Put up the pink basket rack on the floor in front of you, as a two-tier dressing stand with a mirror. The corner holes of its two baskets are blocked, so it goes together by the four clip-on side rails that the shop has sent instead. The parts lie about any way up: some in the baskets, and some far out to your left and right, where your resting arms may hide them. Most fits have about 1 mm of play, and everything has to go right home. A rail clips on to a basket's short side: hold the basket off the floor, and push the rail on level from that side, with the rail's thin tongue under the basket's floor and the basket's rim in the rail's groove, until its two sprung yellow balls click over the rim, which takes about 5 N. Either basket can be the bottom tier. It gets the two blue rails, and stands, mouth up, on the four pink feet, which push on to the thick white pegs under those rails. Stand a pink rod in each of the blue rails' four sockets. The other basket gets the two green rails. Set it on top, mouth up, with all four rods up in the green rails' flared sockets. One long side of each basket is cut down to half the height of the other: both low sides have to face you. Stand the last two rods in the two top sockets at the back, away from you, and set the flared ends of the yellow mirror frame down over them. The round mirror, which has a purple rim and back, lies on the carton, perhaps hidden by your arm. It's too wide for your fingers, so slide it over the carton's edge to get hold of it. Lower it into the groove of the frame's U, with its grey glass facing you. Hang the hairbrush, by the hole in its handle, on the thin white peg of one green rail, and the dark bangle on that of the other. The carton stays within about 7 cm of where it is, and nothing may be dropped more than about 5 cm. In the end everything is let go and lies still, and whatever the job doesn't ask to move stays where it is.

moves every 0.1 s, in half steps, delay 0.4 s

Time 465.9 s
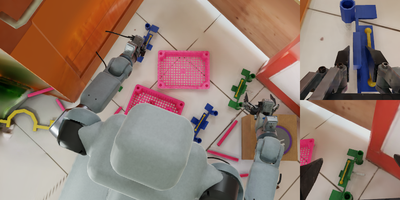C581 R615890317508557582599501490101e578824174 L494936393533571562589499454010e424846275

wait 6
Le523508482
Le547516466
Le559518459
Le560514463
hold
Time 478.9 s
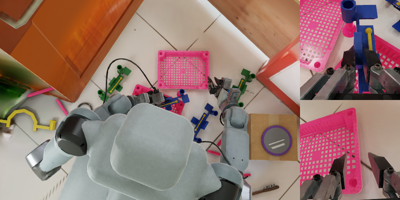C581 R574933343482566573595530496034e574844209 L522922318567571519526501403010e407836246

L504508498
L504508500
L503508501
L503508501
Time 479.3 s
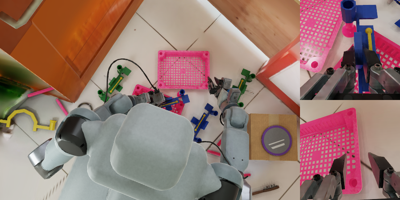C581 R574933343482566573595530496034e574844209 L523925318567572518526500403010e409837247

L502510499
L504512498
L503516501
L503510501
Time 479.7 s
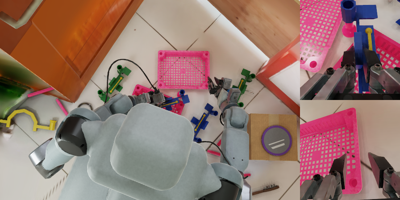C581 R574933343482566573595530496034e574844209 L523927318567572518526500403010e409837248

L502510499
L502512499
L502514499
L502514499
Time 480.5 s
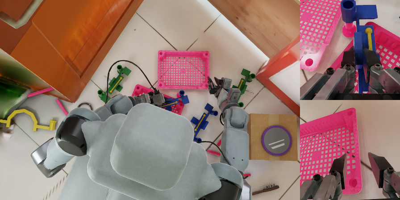C581 R574933343482566573595530496034e574844209 L523932318567572518526500403010e411838248

hold
R498516520
R494530537
R492532538
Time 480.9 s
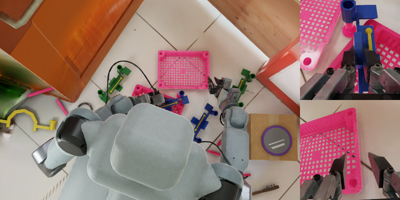C581 R574933343482566573595530496034e574845211 L523933318567572518526500403010e411839249

R496526521
R498522516
R496518517
R494516517
R495514513
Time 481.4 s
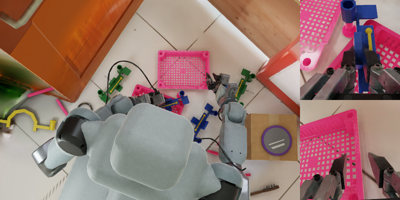C581 R573938350482566573595530496034e573846217 L523933318567572518526500403010e411839249

R496512510e510498515
R497510510e514496514
R501512508
R499512509
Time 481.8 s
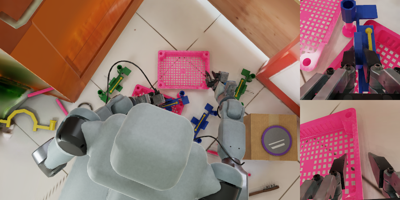C581 R572941353482566573595530496034e573847222 L523933318567572518526500403010e411839249

R497510508
R497504503500502500467
R500502500500502500467
R500502500500500500478
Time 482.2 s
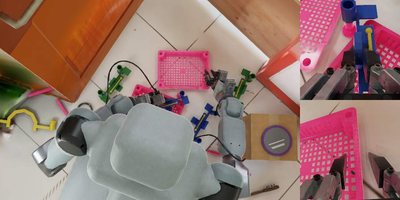C581 R572943355482566573595530496034e574846224 L523933318567572518526500403010e411839249

R499502498500500500490
R499502498500500500490
R500502500500500500490
hold
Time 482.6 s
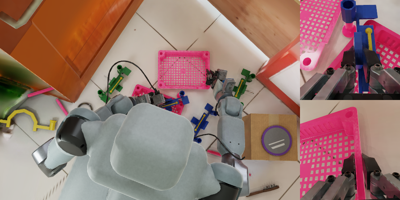C581 R572944355482566573595531496011e573847225 L523933318567572518526500403010e411838248

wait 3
L500470500
L500440500
L501442502
L490446513499492498492
L474444521499482498491
L477450522502484499492
Re514496498 L470466532500478500491
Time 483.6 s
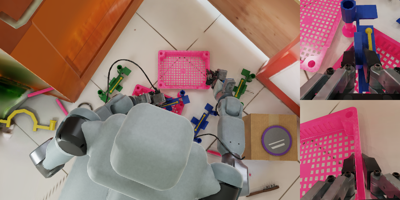C581 R572944355482566573595531496011e574847225 L523925318568571518525501403010e409837247

Re516494498 L458476545500468500491
L463486532500476500491
L463486530498476501491
L453484545498466501491
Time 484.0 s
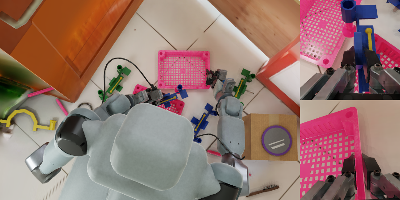C581 R572944356482566573595531496011e574847225 L519916323565571526538500407010e407834242

L466486533500476500491
L465486531500476500491e500492485
L453484543500468500492e504494483
L465486531500478500492
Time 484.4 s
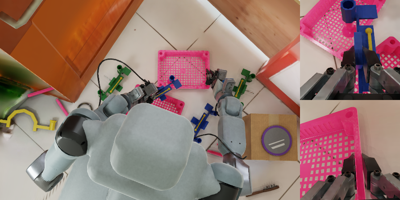C581 R571944356482566573595531496011e575846226 L510913331558571539556500417010e410833235

R500472496 L465486531500476500491
R498442494500502500490e519490462 L453484543500468500491
R494446502e517492472 L465486531500476500492e496498502
R481444495504504500490 L466488529500478500491e487500512
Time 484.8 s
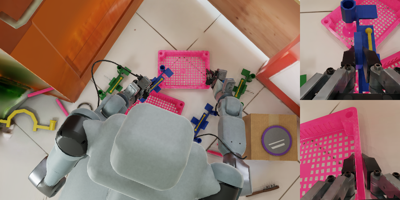C581 R571944356482566573595531496011e576846224 L504910338551571549570500428010e412832231

R472442475503510501490 L462486535501474502491
R474444474503508503490 L469484534500476500491
R474444474505510502490 L469482534500476500492e504508509
R474448463503516501490 L462482539500474500491e498508516
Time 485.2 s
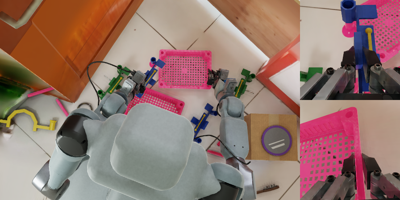C581 R572936353484567572595530493011e577845218 L496908345540571557582500443010e416833228

R465454456501516502490 L468482537502478499492
R463448461503514503490 L482490520502488499492
R469446461504514500490e479484442 L492496507e474500521
R472452462503514501490e483482448 Le459498532
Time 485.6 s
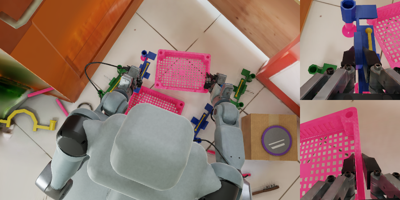C581 R568928345491568573594529484011e573844207 L488905352528572564591500459010e418834229

R476466479503508501490
R481470486503506503490
R483470485503508501490 Le470496527
R484472483503508501490 Le462496533
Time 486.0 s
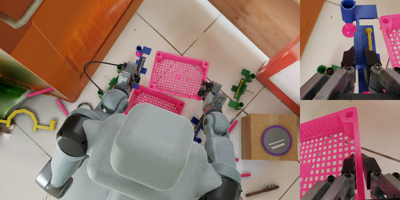C581 R562920335499568573592529474011e567842196 L485904355525571566594500465010e416834231

R487474488504506500490e503490481
R493478492e510490487
R489482494503502501490
R489482494501504502490 Le476496525
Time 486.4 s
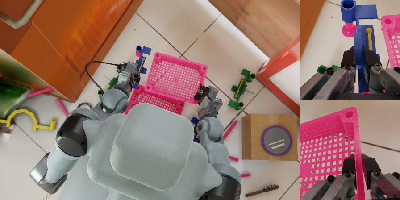C581 R558916331502568574591530470011e564840190 L485904355525571566594500465010e412834235

R491484493 Le472496531
R491482495503504501490
R495486498
R494488502e510498498
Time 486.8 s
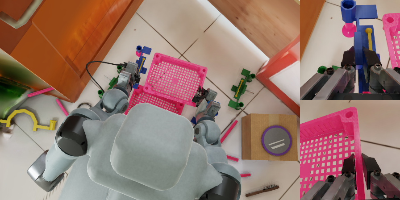C581 R557914328505568573590529467011e564838187 L486904355525571566594499465010e409833237

R498490505e513498501 Le493500509
R499490507 Le493500509
R499488509
R499488509
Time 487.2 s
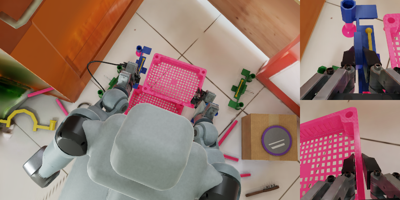C581 R556913326506568573589530466011e563838186 L486904355525571566593500464010e406833240

R500492506
R500494504
R500494504
R500496504
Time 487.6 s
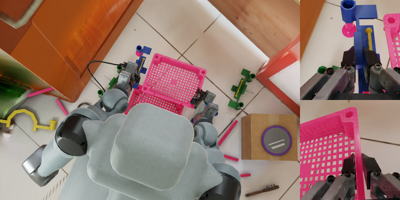C581 R556913327506567574589530466011e564838186 L486904355525571566593500464010e405833241

hold
hold
hold
hold
L510508494498498501491
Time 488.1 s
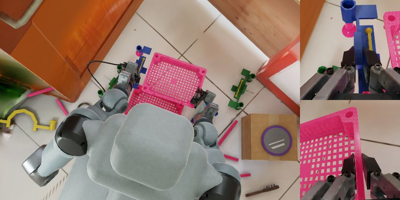C581 R556912327506567574589530466011e564838186 L486904355525571566593500464010e406833241

L520514490
L527514487
L523508488499500498492e501506513
L526504489e496504517
L526504489
L524506490498500494491
L519508492496500491491
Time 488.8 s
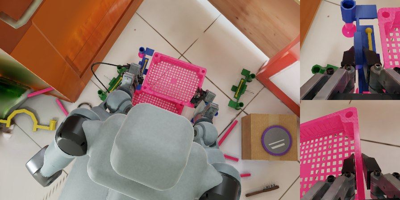C581 R556912327506567574589530466011e564838186 L490905353525571566594499465010e408835241

L518506491497500493491e492500512
L520504490496502495492e492500516
R496500500 L525502488496502495491
L522500491498502494491
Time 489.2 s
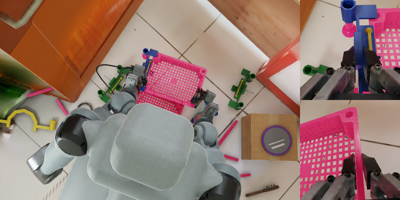C581 R557912327506567574589530466011e564838186 L494906352526571565594497466010e408835243

L521500489
L524500490
L524500490e499504513
L512498493501502502491e494502517
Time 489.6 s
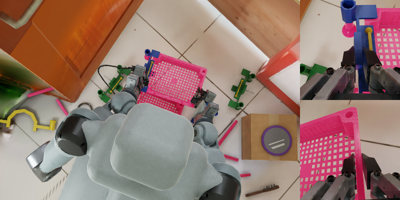C581 R557912327506567574589530466011e564838186 L496907351528571564594495466010e407836245

L503494497502502506491
L499494498503502507491
L502496499
L504498500
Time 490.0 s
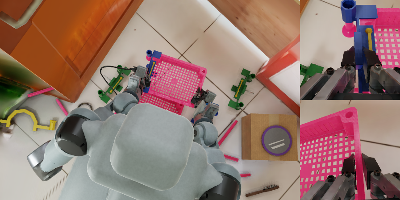C581 R556912327506567574589530466011e564838186 L497907350527571565594495466010e408836246

L504498500
L504498498
L504498498
L504498498
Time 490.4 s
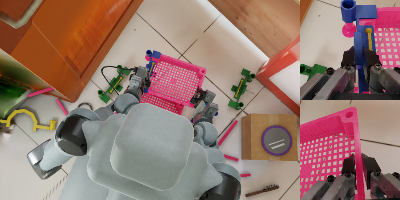C581 R556912327505567574589530466011e564838186 L497906350525571565594499465010e407836247

L504498498
L504498498
L504500498
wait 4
R500500500500500500514
R500500500500500500514
R500498500500500500512
L496500502
L496500502
L496500502
L496500502
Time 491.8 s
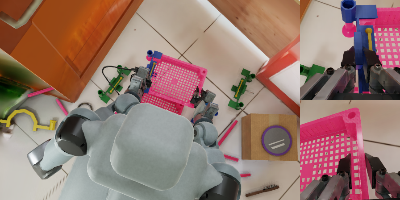C581 R556912327506567574589530466023e564837186 L498906350526571565593499464010e407836247

R499482481 L496500502
R499464460
R500460442499502503500
R500464437
R506494435493502505508 L498500527e495506530
R512522435489504509508 L495500552e496510549
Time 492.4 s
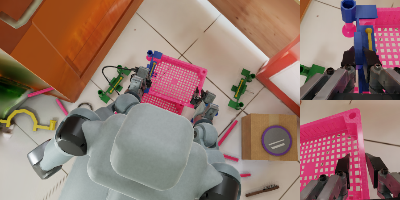C581 R556908322505567574589530466024e565834181 L498906350526571565593499464010e407836247

R516532444488504507506 L495496562
R516534444488504507500 L498500559
R515536440489506509500 L496502560
R516538439489506509500 L494500561
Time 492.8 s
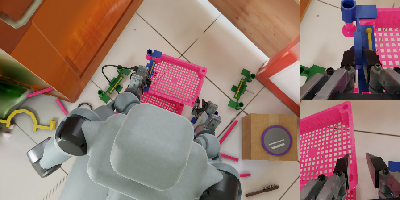C581 R557907311504571571587532463030e566828173 L497906354526571565594498465010e407837251

R515540440489504509500e516476481 L494500561e496504560
R517540441488504507500e519476484 L496500560e493502563
R516538444490504506500 L495498558
R510522466493502505500 L500500532
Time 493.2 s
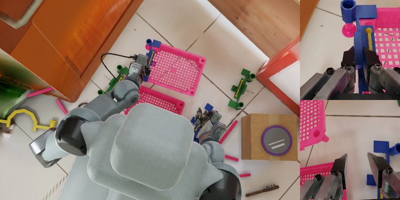C581 R559914299502576565583535457032e567823168 L496906366526571565594499465010e408839260

R509520470494502502500 L501502513
R508518473494502502500 Le486492525
R509520468493502505500 Le482488529
R508516477495502504500
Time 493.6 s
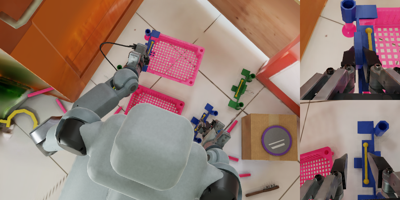C581 R561920290499580559580536453032e569819165 L496906376526571566594499465010e408840268

R507514480
R504512483496500502500
R507510484e517492500 Le489492520
R507508486498502501500e517492500 Le486490523
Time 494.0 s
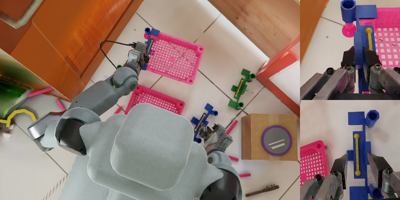C581 R562923285498582557579536450032e569818164 L496906376526571565594499465010e406839272

R505510485496502502500
R501510487
R501506491
R502504495 Le495496509
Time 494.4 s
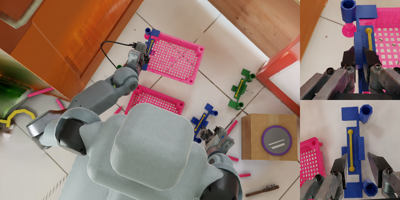C581 R564924282498583556578536449032e571816163 L496906376525571565594499465010e405838273

Le495496509
hold
hold
hold
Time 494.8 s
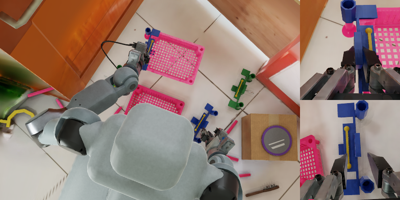C581 R563925281497584554577536448032e572816163 L496906376526571565594499465010e404837275

hold
R501518513
R502532521
R500534526
R499526518
R497520514
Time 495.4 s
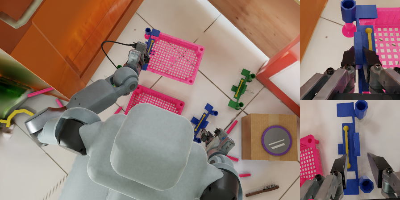C581 R564927281497584554578536448032e571817164 L496906376526571565594499465010e404837276

R498518512
R498516512
R497514510
R496514510
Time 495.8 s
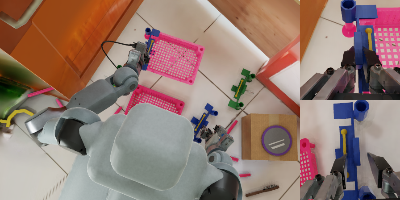C581 R564932285497584554577536448032e571822168 L496906376526571565594499465010e404837276

R497510508
R497508508
R497510510
R497508508
